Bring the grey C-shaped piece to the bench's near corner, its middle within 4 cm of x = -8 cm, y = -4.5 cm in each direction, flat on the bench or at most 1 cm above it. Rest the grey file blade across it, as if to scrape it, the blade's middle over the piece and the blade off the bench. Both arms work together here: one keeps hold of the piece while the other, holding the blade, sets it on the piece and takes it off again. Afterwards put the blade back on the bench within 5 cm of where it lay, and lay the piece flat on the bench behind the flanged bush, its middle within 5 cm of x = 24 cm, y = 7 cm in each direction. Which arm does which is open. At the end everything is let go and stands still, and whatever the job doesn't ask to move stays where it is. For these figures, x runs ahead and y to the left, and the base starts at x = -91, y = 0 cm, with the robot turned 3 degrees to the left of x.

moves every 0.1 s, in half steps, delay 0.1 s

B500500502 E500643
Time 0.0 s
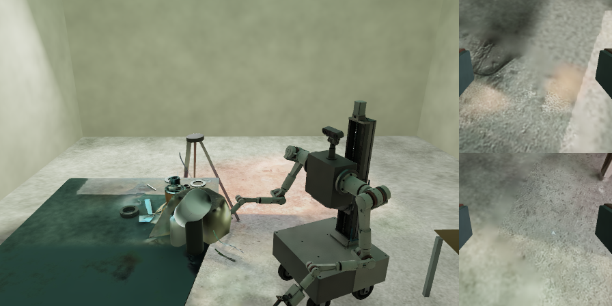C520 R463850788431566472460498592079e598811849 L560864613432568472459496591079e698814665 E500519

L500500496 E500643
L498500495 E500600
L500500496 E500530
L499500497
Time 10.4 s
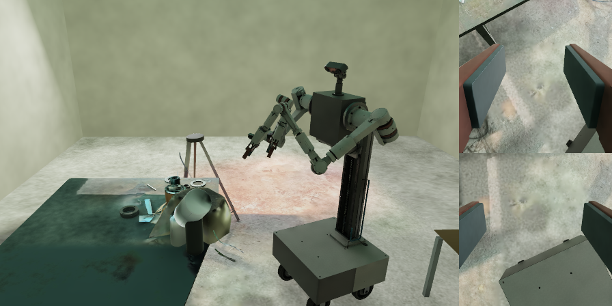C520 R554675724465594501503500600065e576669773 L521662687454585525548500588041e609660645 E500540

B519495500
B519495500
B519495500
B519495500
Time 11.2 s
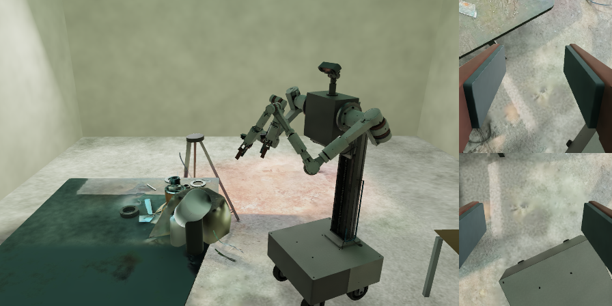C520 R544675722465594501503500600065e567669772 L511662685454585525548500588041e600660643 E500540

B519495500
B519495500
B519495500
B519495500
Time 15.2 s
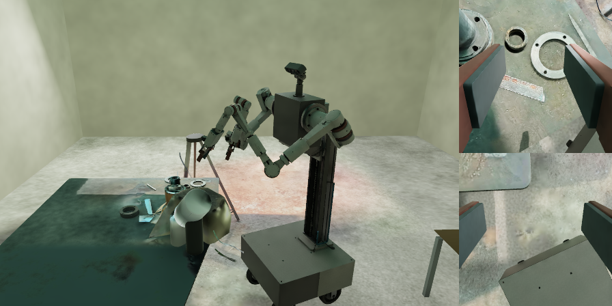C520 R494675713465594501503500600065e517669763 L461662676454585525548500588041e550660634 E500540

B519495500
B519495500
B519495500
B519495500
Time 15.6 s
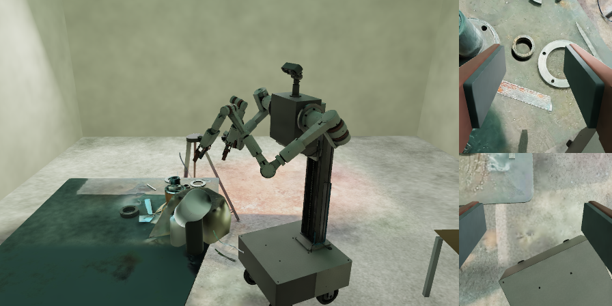C520 R489675713465594501503500600065e512669762 L456662675454585525548500588041e545660633 E500540

B519495500
B519495500
B519495500
B519495500
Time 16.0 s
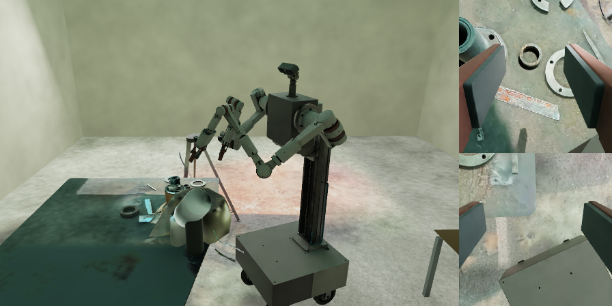C520 R484675712465594501503500600065e507669761 L451662674454585525548500588041e540660632 E500540

B519495500
B519495500
B519495500
B519495500
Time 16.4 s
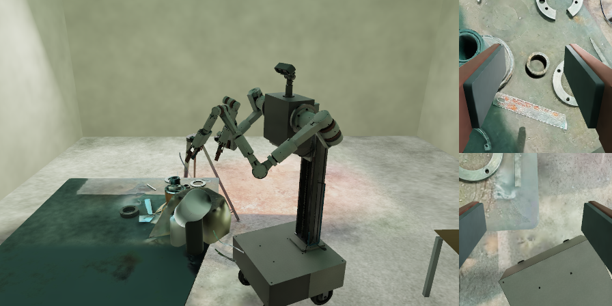C520 R479675711465594501503500600065e502669760 L446662673454585525548500588041e535660631 E500540

B519495500
B519495500
B519495500
B519495500
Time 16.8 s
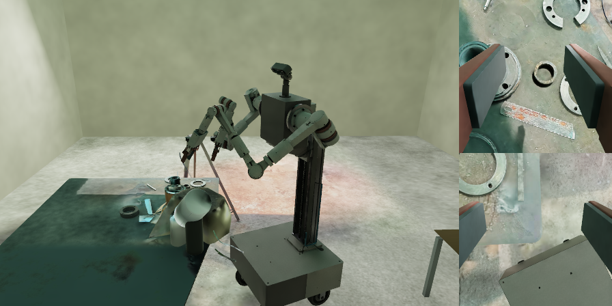C520 R474675710465594501503500600065e497669759 L441662672454585525548500588041e530660630 E500540

B518495500
B518495500
B518495500
B519495500
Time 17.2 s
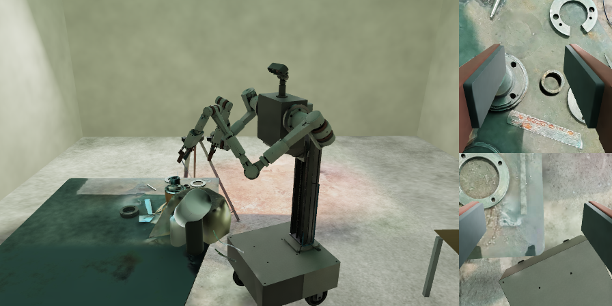C520 R468675709465594501503500600065e491669758 L435662671454585525548500588041e524660630 E500540

B519495500
B519495500
B514496500
B509497500
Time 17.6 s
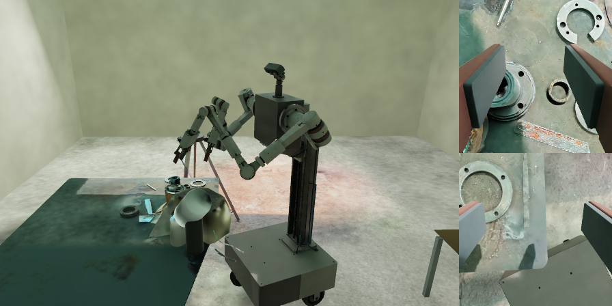C520 R464675708465594501503500600065e488669758 L431662671454585525548500588041e521660629 E500540

B505498500
hold
hold
hold
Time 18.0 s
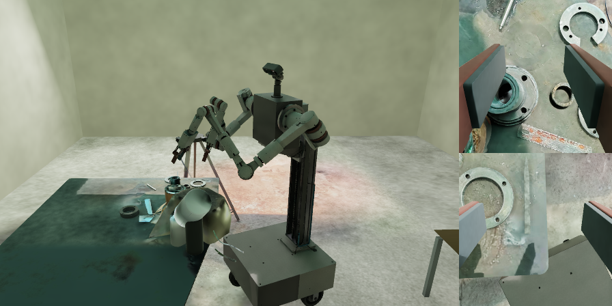C520 R463675708465594501503500600065e486670758 L430662671454585525548500588041e519660629 E500540

hold
R501514498500500496488
R502530496499500493488
R505562493499498487472
R508588491501498483479
R509592493501500483473e507542534
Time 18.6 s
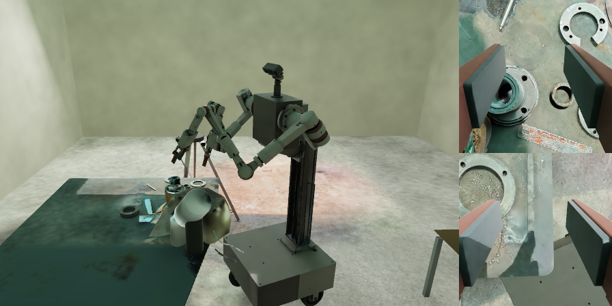C520 R464687706473596500501500600033e488675761 L430662671454585525548500588041e519660629 E500540

R509584495500498485486e498536534
R500560500501498492492
R501542503
R499520502
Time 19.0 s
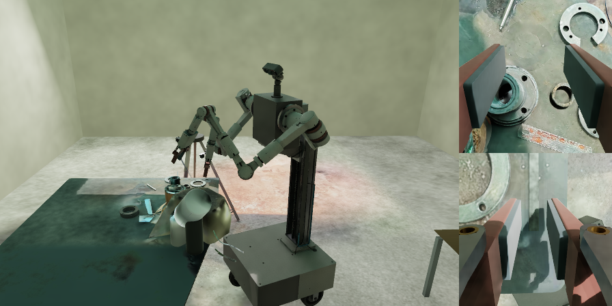C520 R465700706480598500501500600018e489682766 L430662671454585525548500588041e519660629 E500540

R501508503e491502507
R500500500e489498504
hold
hold
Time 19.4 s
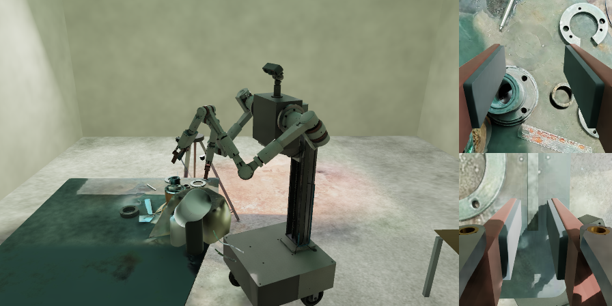C520 R465701706480598500501500600018e489682767 L430662671454585525548500588041e519660629 E500540

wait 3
R500504500
R498508499501502503500
R498506499
R498504499e481496509
R498504499e476494511
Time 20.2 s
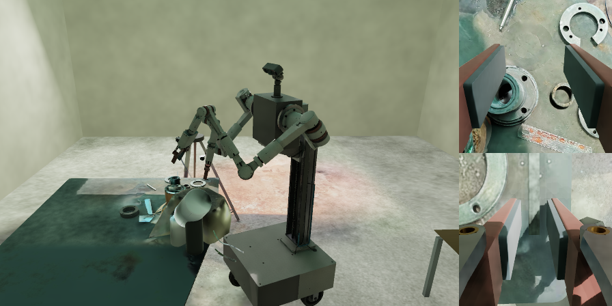C520 R465703705480598501502500600018e489682767 L430662671454585525548500588041e519660629 E500540

R493504501
R498504499
R500504500
R500504500
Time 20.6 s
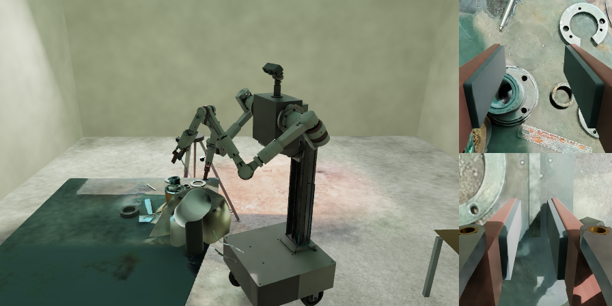C520 R464703705479598501501500600018e486682769 L430662671454585525548500588041e519660629 E500540

R500504500e483496510
R500504500e477496512
R500500500
R500500500
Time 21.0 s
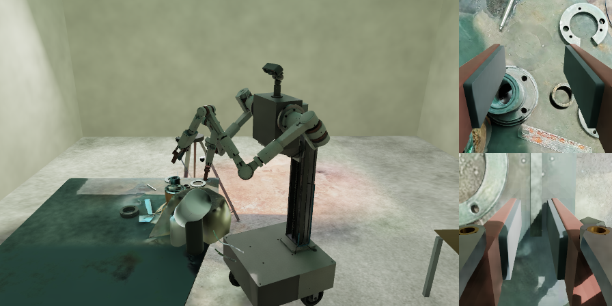C520 R464704705479598501501500600018e484682770 L430662671454585525548500588041e519660629 E500540

R500500500
R499496502
R501496503
hold
R497500501500500500489
R496500500498500499489
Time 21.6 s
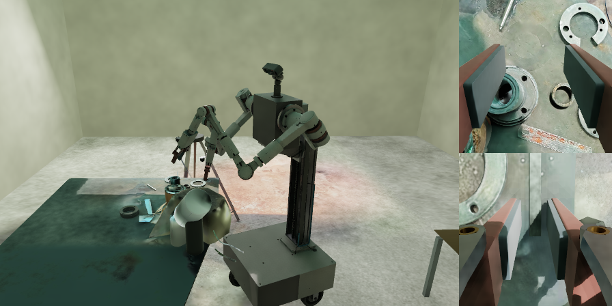C520 R464703705479598501501500600014e484682770 L430662671454585525548500588041e519660629 E500540

R497500501498500499487
R500500500500500500492
R500500500500500500492
R500500500500500500492
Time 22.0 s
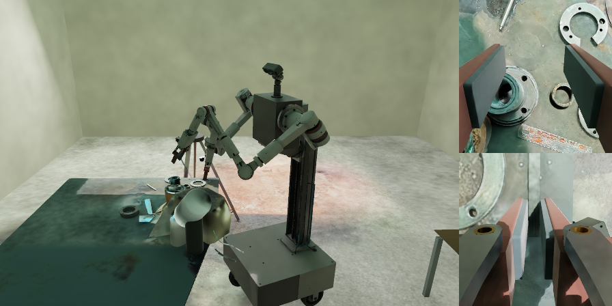C520 R464703706479598500502500600009e483681770 L430662671454585525548500588041e519660629 E500540

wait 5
R499484502
R498466504
R498466504500492500492
R498472506500484500492 Le501490483
R496478515500462500492 L496510514499502497500e499488487
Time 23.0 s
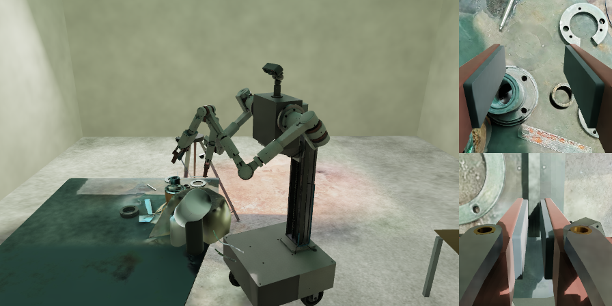C520 R464698707480598499496500600009e480680770 L430662671454585526548499588041e519659629 E500540

R492480523500444500492 L493520525497506497500
R491486531500446500492 L490536559496510494500
R491490535499450502492 L487552581495514491500
R491494531499456502492 L484562598493516491500
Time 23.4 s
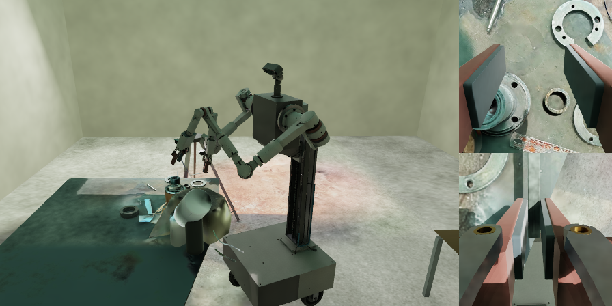C520 R463695712482598491455500589009e474680777 L428669681460588526554500584041e517657632 E500540

R491498525500462500492 L481566603493516491500e480478535
R492498529500450500492 L481568605493516491500e479470532
R493496536500436500492 L482568597493516491500
R492496538500432500492 L488574578494514493500
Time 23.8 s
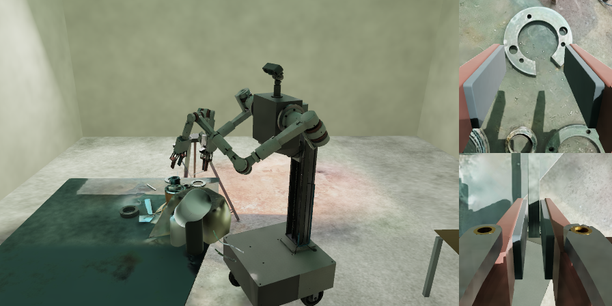C520 R463694718487598485423500564009e467681786 L423684702469592525563500577041e513655640 E500540

R490496539499430502492 L491580555496508494500
R490496539499430502492e480506546 L499566528e500502500
R490496539502430501492e485504539 L501548507e503504482
R494498539501430498492 L500526496
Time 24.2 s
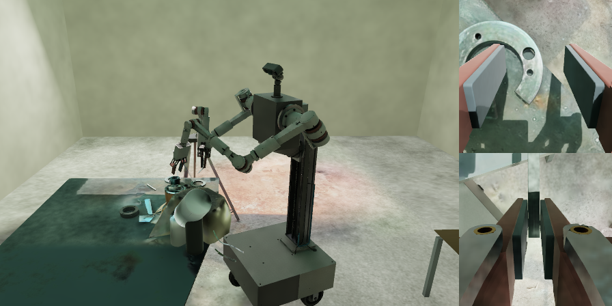C520 R462693727498598480400500507009e460680798 L422697710472593525567500574041e512655646 E500540

R491498540500430500492 L501508498
R490496537500436500492
R491496535500440500492e486494527
R493498525500458500492e497500512
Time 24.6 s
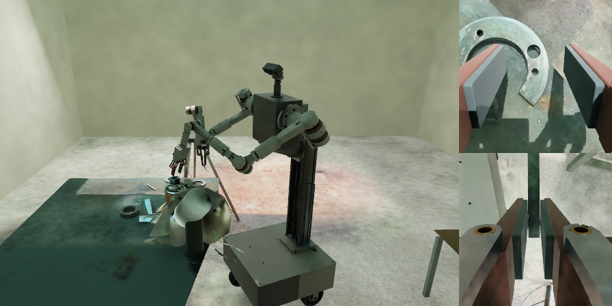C520 R460692733507598481407499463009e457679805 L422698710472593525567500575041e513655645 E500540

R495496515500474500492 Le498490488
R497498507500486500492 Le498490488
hold
hold
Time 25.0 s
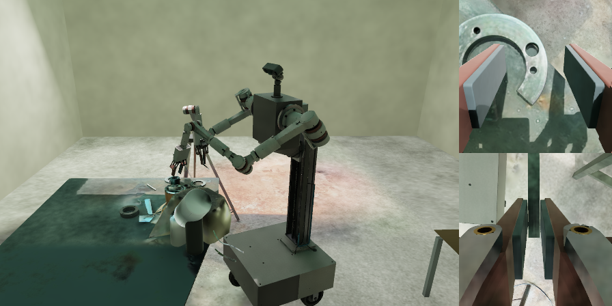C520 R460692735510598482412500452009e456679806 L423698710472593525567500575041e513654644 E500540

hold
L502510501
L501520503
L500522500
L502522501
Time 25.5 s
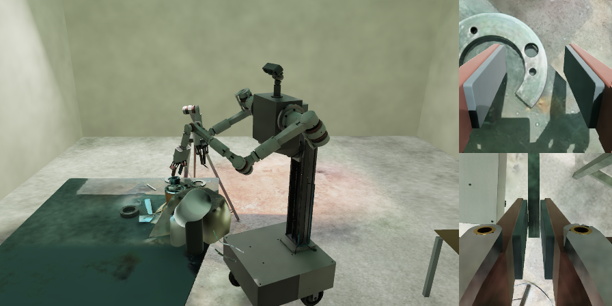C520 R460692735510598482412500452009e456679806 L423701710472593525567500575041e513655643 E500540

L501514498502502501474
L500504500502502501474
L500500500500500500483
hold
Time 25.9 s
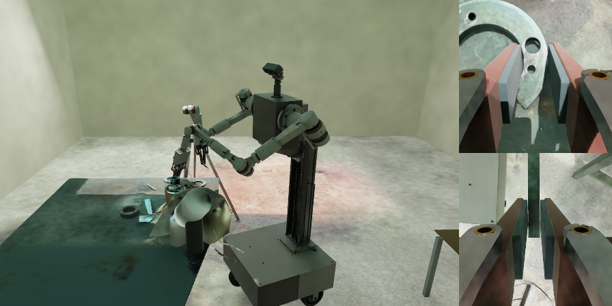C520 R460692735510598482412500452009e456679806 L422703710471592526567500574019e514657643 E500540

hold
hold
L500500500500500500482
hold
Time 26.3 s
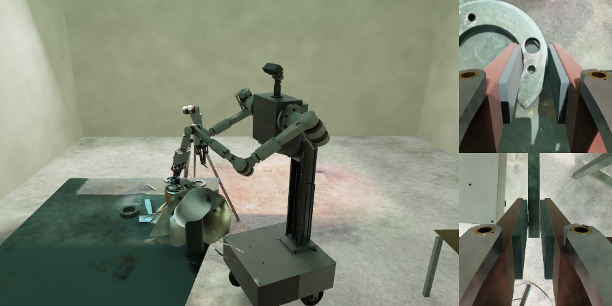C520 R460692735510598482412500452009e456679806 L422703710471592526567500574019e514657643 E500540

hold
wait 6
L507484499
L512468498
L534460497500508500490
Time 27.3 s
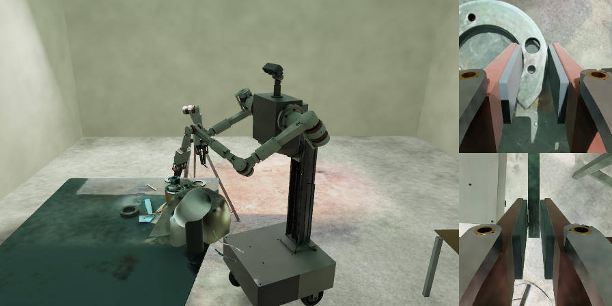C520 R460692735510598482412500452009e456679806 L426699710473593526568499573018e514657640 E500540

Re513508486 L556456496500516500490
Re515512485 L588474492500528500490
R503500497 L611492491500538500490
L620502489500540500490
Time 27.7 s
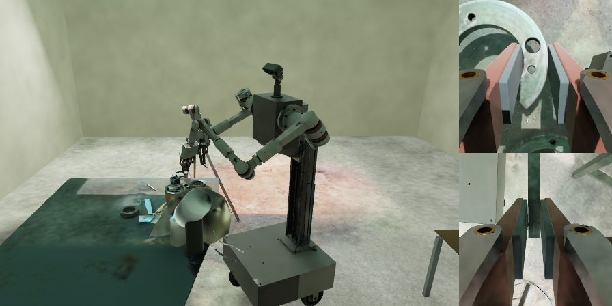C520 R460692736509598482412500452009e457680805 L442694709478593530581500559018e517660634 E500540

L620500491499542502490e542552464
L620502489500542500490e542554474
Re516510483 L621502491503542499490
R505502485e519508471 L612506492502538501490
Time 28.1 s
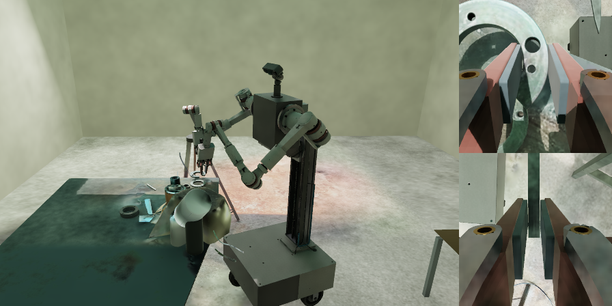C520 R459692736509598482412499453009e458680803 L469695707489593536595499530018e526670626 E500540

R510502467 L604510491500536500490
R513506440 L572526494500522500490e537546501
R519510415 L539540495e539556515
R520514419 L521534502
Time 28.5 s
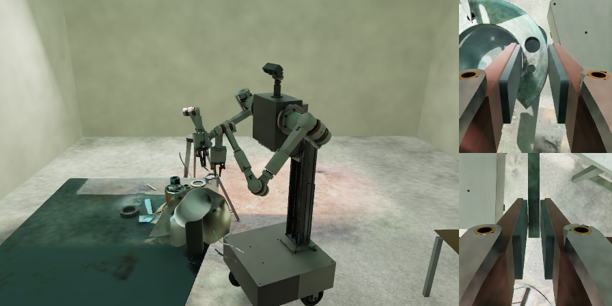C520 R463694721510598482412500453009e462680795 L485701706495593538599499515019e533677623 E500540

R517516431502500501492e533500443 L508522501
R510524463e534514467 L501510498
R508526486 Le506516522
R500518500 Le503514523
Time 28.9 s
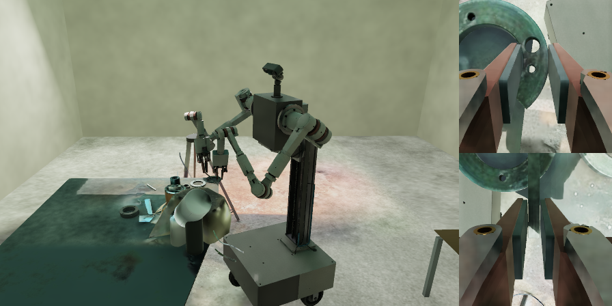C520 R464699714509598482412500453009e465680788 L485703704494593537599500515019e536681624 E500540

R499506502 L502498505
hold
hold
hold
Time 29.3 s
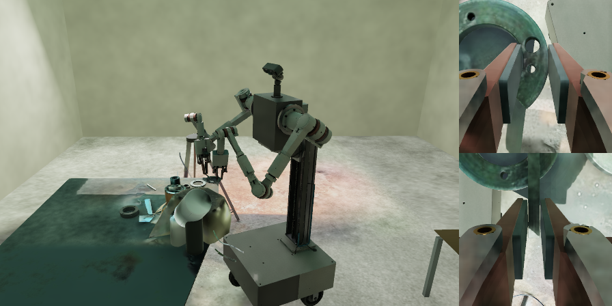C520 R464699714509598482412500453009e466681789 L485703705495592538599500515019e536682626 E500540

hold
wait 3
R500502500
R501506503
R501506503
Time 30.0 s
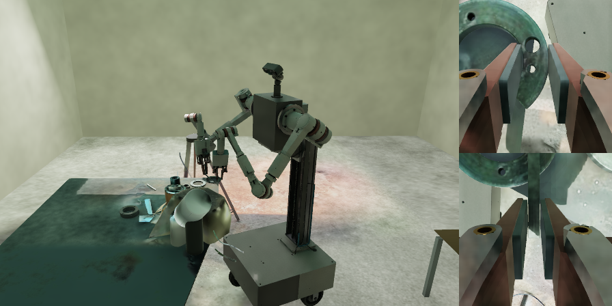C520 R464700714509598483412500453009e466682789 L485703705495592538599500515019e536682626 E500540

R500506504
R500504504e514512497
R501504503e515512496
R503502499
